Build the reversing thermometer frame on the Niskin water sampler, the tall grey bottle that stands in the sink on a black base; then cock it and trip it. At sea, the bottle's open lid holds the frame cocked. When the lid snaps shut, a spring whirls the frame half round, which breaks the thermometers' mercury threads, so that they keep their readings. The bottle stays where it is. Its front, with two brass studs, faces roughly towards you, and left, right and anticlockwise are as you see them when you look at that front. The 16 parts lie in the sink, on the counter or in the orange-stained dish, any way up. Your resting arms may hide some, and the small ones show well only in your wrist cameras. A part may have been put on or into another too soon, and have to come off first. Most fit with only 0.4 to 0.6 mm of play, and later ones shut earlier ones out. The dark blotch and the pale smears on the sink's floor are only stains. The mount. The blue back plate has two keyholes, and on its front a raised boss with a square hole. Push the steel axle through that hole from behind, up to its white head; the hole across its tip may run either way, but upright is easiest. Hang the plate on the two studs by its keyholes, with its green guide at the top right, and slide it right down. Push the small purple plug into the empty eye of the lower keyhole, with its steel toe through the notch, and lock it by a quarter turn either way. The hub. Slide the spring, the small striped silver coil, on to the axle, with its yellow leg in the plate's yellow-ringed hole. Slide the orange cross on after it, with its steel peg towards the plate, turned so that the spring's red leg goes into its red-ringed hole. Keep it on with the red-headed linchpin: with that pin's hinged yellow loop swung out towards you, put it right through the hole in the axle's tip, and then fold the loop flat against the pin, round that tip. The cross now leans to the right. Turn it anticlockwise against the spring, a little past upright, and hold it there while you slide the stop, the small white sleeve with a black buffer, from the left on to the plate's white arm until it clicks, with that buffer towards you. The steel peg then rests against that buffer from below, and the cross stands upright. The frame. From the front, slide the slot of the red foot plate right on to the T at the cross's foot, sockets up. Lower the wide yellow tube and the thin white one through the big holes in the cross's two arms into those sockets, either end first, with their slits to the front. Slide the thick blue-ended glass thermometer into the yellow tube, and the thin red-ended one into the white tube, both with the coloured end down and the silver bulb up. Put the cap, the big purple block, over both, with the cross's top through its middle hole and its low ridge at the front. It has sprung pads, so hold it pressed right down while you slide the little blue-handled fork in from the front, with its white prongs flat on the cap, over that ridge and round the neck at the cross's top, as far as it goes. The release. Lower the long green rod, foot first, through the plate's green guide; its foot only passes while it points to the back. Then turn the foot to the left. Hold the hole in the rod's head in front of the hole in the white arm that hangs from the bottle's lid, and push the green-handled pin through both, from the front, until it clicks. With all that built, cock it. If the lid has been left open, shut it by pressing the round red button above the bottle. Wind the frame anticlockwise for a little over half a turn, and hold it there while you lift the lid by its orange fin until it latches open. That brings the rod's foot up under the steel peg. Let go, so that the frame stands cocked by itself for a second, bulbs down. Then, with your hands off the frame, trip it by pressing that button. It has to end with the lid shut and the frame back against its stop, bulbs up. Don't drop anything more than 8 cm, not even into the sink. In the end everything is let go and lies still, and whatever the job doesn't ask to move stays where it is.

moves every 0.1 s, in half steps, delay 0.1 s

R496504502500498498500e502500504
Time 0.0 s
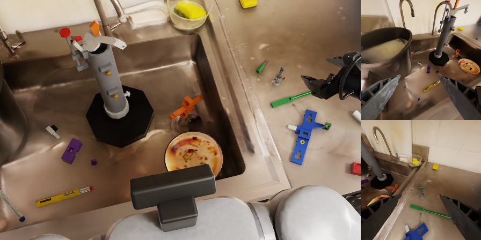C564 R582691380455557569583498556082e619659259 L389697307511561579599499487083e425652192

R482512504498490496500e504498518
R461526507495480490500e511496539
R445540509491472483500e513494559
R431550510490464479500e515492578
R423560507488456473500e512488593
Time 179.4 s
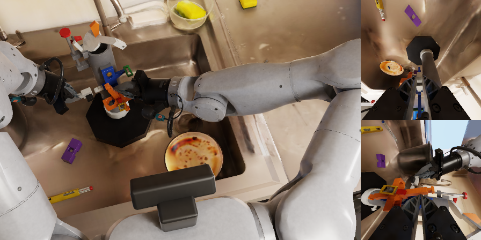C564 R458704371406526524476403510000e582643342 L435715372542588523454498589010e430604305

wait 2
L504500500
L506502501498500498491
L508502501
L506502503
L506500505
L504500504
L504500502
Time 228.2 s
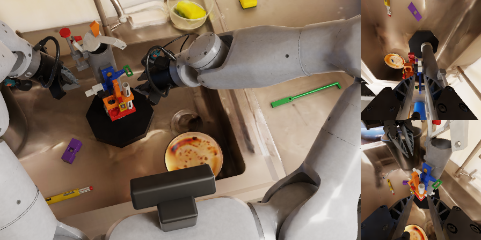C564 R472696372431569521528499596026e577611332 L438699373543587522454500589018e433597299

R498476502
hold
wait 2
L495514494e496504502
L482548478495498506500e483512507
L468592455487496511500e465526511
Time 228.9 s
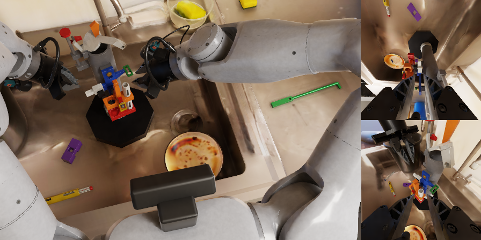C564 R472693372430568522528498596026e578609330 L435706370539590521453499588018e429600300

L464628433483498511500e450540516
L464650411483500513500e438552517
L467660391485504515500e433562514
L480654382487508511500e431568510
L492644379489510509500e433572504
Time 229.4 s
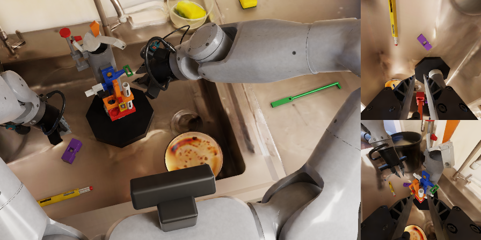C564 R472693372430568522528499596026e578609330 L425739349527596511456502590018e417610302

L506626386495512508500e438570499
L521602399500514502500e446566493
L525576416500512500500e455556490
L523552438502508498500e467542489
L519530464502506498500e481526492
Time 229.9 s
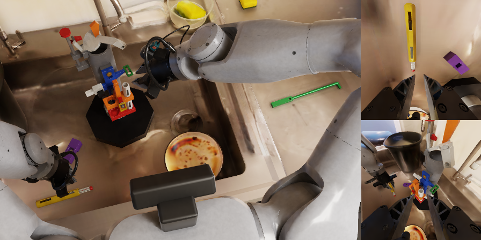C564 R472693372430568522528499596026e578609330 L428763327523597509467500594018e405624301

L510512483e492512497
L504502496
hold
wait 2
L504510500500500500507
L506518501500500498507
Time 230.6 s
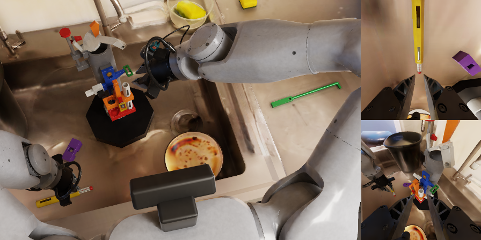C564 R472693372430568521528499596026e578609330 L429765325524597508468500595020e403628301

L506522501
L506520503
L506516501
L504514500
L502510502
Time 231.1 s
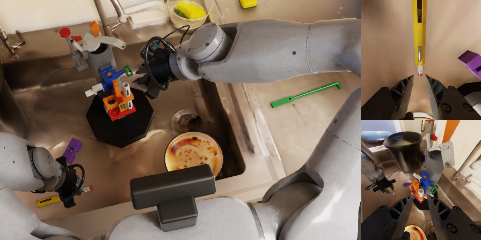C564 R472693372430568521528499596026e578609330 L431770325525597508468500595024e403631302

L502510502
L502510502
L504512502
L504510504
L502510502
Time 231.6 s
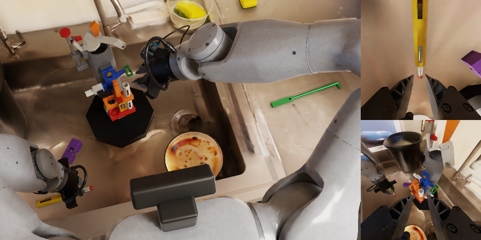C564 R472693372430568521528499596026e578609330 L432772325525596508468500595024e403634304

L500508502
L502508502
L502508502
L502508502
L502506502
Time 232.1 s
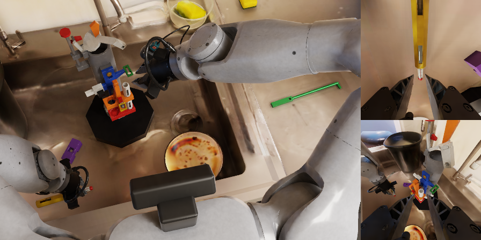C564 R472693372430568521528499596026e578609330 L432774325525597508468500595024e404636305

L502506502
L502506502
L502508502
L502508504
L500506502
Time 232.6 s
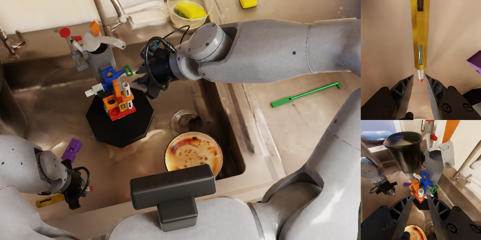C564 R472693372430568521528499596026e578609330 L432776325525597508468500595024e404637305

L500504502
L502506502
L502504502500500500476
L500502502500500500476
L500500502500500500488
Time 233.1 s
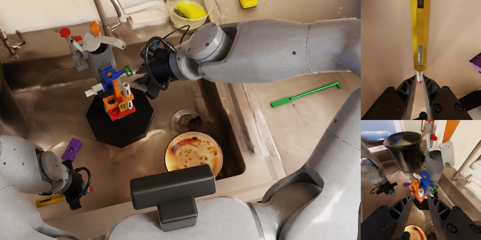C564 R472693372430568521528499596026e578609330 L433777326525597508468500595011e404638306

L500500502500500500489
L500500502500500500489
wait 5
L502498500
L504498500
L514496505
L521496508
L527498508
L527500508
L526500506
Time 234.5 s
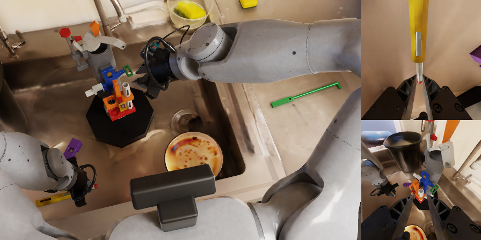C564 R472693372430568521528499596026e578609330 L438776328525597508468500595011e406638308

L526500506
L528500506
L530500507
L518500504
L518502504
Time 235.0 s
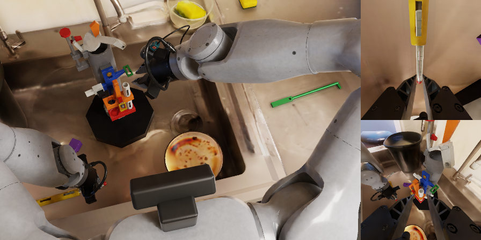C564 R472693372430568521528499596026e578609330 L443776330525596508468500595011e408639310

L522502504
L530500507
L518500504
L516500503
L518500504
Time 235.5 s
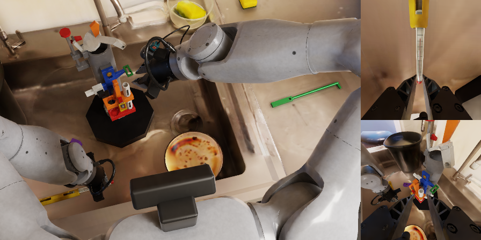C564 R472693372430568521528499596026e578609330 L448776331525597508468500595011e410640312

L522500506
L520500504
L512500503
L512500503
L512502503
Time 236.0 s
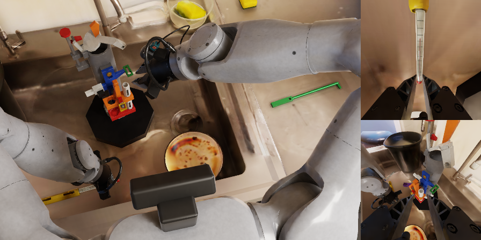C564 R472693372430568521528499596026e578609330 L452776333525596508468500595011e412640313

L512502503
L510500503
L510500505
L510500505
L508500503
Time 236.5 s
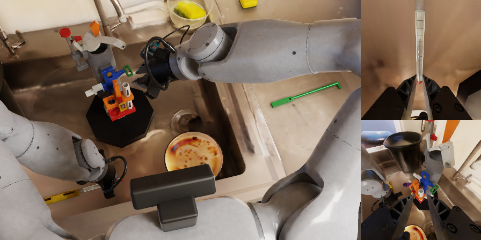C564 R472693372430568521528499596026e578609330 L456776333525596508468501595011e413641314

L506500503
L506502503
L506502503
L504500502
L504500502
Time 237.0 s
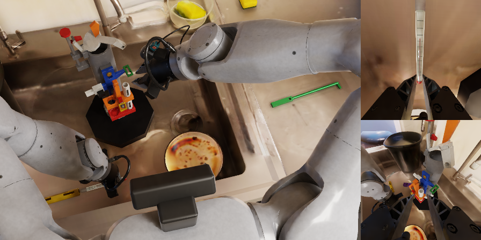C564 R472693372430568521528499596026e578609330 L457776334525596508468500595011e414641315

L506500503
L506500503
L506500503
L506500503
L506500503
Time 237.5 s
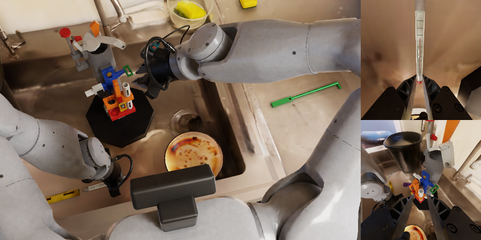C564 R472693372430568521528499596026e578609330 L459776334525596508468500595011e415641315

L504500502
hold
hold
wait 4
R507496493502496504500 L500492500496494498490
R514490483505490508500 L500484500490490495490
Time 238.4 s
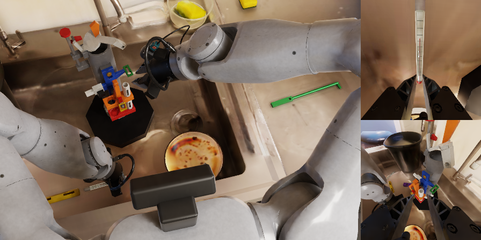C564 R472693371429567521527498596026e580610329 L460776334525597507467502594011e415641315

R518488479505488510500 L498480502490488495490
R518486481505490510500 L495478506490488495490
R515488487505492506500 L498482504492490495490
R513488485505492506500 L497482506492490495490
R516488481505490508500 L500480500490488495490
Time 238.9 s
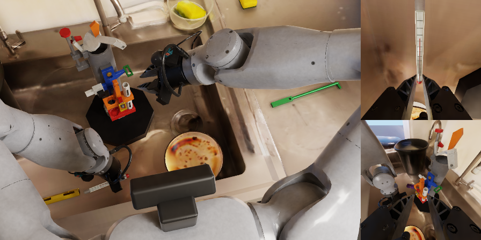C564 R476689366422560516516495599026e588612326 L460771334529596500457513589011e413638313

R518488479505490510500 L498478504490488495490
R518486481505490510500 L498478504490488495490
R513488485503492508500 L497484506492490495490
R513488487505492508500 L500484504492490495490
R516488481507490509500 L498480502490488495490
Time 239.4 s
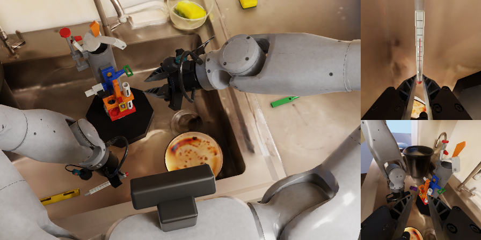C564 R480687362417554512509491599026e594615322 L460767334533594495450522584011e411636311

R518486479505488508500 L498478502491488493490
R518486481505488508500 L498478504491488493490
R513488487505492508500 L498484504492490495490
R513488485503492508500 L498482504492490495490
R516488481505490508500 L498480502490488495490
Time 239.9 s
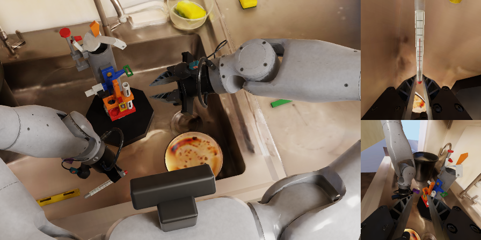C564 R484684356412546505498486599026e601619318 L460762334539592490443533575011e409635309

R518486481507490511500 L498478504490486495490
R518486481505490510500 L498478502490486495490
R513488487503492508500 L498484502492490495490
R513488487505492508500 L500484504492490495490
R516488481507490509500 L500480502490488495490
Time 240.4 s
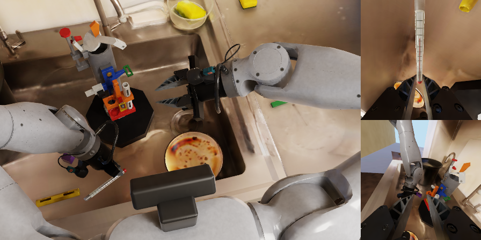C564 R487681352408540499491482598026e606623314 L460758334543589486437541566011e407634308

R518486479505490508500 L498478504489488493490
R516486481505488510500 L498478504489488493490
R511488487505492508500 L498484504492490495490
R513490489505492506500 L498484502494490495490
R516486481505490508500 L498480500490488495490
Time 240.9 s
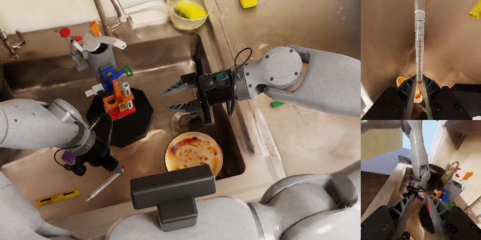C564 R492678346406533491482476595026e611629310 L460753334550585482433550554011e406633306

R517486483505490510500 L498478500488488495490
R517486483507490511500 L498480502490488495490
R513490489505492506500 L496486502492490495490
R497494488503494506500 L496482502490488495490
R483498485505494506500 L498478500489484493490
